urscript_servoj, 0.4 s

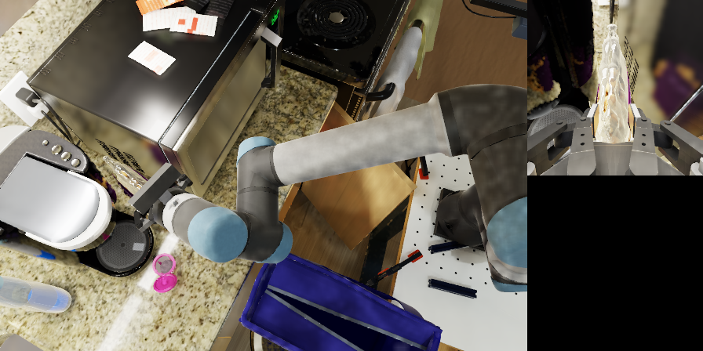R joints -160 -59 90 -163 -118 27, 722 287 610, 73 -23 -65, -31 -95 0, 34. Camera 412 457 1310, 14 -38 -91, -94 -34 0
servoj([-2.7854, -1.0378, 1.5625, -2.8415, -2.0639, 0.4682])
rq_move(153)

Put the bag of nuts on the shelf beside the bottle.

servoj([-2.6909, -1.2271, 1.6642, -2.7156, -2.1280, 0.5492])
rq_move(254)
